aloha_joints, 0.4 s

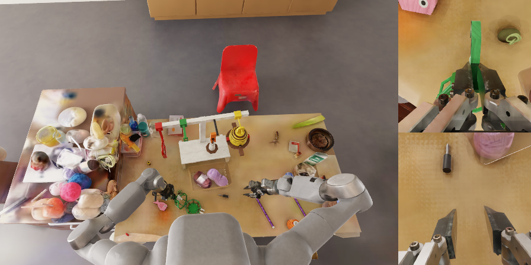R joints 27 31 -122 90 51 16 -16, 346 -257 67, 12 55 -83, 98 -21 1, 33. L joints 36 -45 24 -97 -156 -9 -75, 325 149 72, -14 -29 -95, 90 -43 0, 8. Camera 32 10 1451, 46 -1 -89, -4 -100 -1
[0.623, -0.779, 0.416, -1.685, -2.726, -0.151, -1.305, 0.09, 0.465, 0.539, -2.137, 1.572, 0.883, 0.272, -0.279, 0.37]

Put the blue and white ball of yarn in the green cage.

[0.623, -0.779, 0.416, -1.685, -2.726, -0.151, -1.305, 0.00, 0.515, 0.502, -2.118, 1.507, 0.818, 0.211, -0.392, 0.38]
